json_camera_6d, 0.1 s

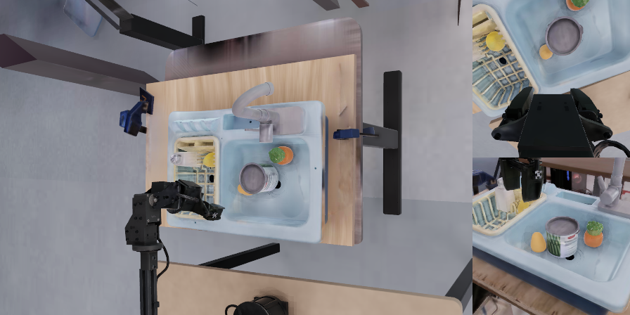R -58 93 832, 57 15 81, 73 36 -58, 51. Camera 820, -58 -1 -82
{"arm": {"position": [-0.058, 0.093, 0.832], "rotation": [0.383, -0.919, -0.094, 0.727, 0.363, -0.583], "gripper": 0.051}}

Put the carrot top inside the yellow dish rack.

{"arm": {"position": [-0.050, 0.087, 0.831], "rotation": [0.353, -0.929, -0.111, 0.736, 0.349, -0.580], "gripper": 0.051}}
